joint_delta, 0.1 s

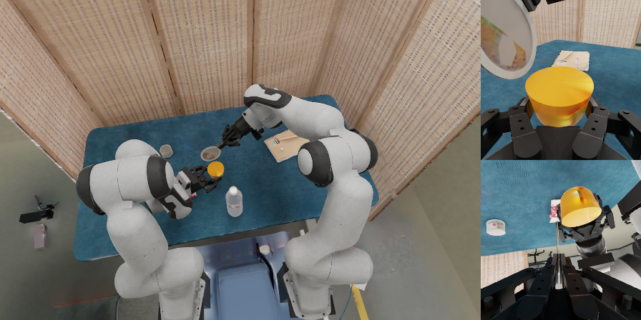R joints -15 29 31 -108 48 112 21, 524 63 222, -34 78 -52, -94 -28 19, 3. L joints 10 16 -6 -154 -118 114 127, 450 102 110, 56 -78 -30, -81 -58 0, 60. Camera -147 10 1235, 50 -2 -86, -6 -100 -1

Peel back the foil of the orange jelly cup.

R527565479592453447603498 L500502500501498498500460
